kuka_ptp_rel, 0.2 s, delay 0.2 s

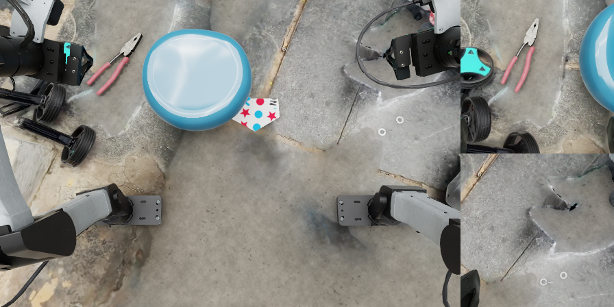R joints -1 75 87 -76 -6 -15, 281 -297 283, 43 10 -90, 26 -97 2, 98. L joints 13 76 90 -80 12 26, 279 340 286, 43 -11 -89, -26 -96 -1, 98. Camera 2 6 872, 16 4 -99, 0 -100 -4

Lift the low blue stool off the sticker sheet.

R: PTP_REL {A1 3.90, A2 0.52, A3 -2.54, A4 2.57, A5 -0.61, A6 -1.93}
L: PTP_REL {A1 0.13, A2 0.59, A3 -2.51, A4 1.00, A5 2.00, A6 6.15}
